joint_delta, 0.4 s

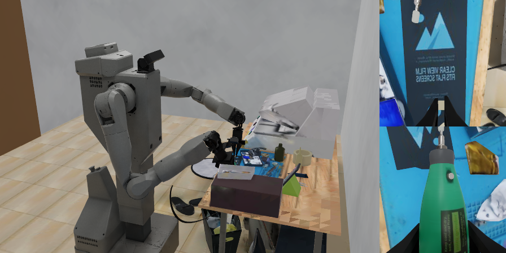R joints -16 -9 26 110 68 -38 91, 549 6 30, 36 34 -87, 93 -15 33, 48. L joints 58 59 -71 -103 11 38 67, 542 195 25, 0 -33 -94, -100 -2 0, 7. Torso joints -450. Base. Head 0 57. Camera 891 -1664 882, -30 89 -34, 95 32 0

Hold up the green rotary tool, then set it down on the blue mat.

R500499499500501500500515 L500500500500498502500512 B500500500
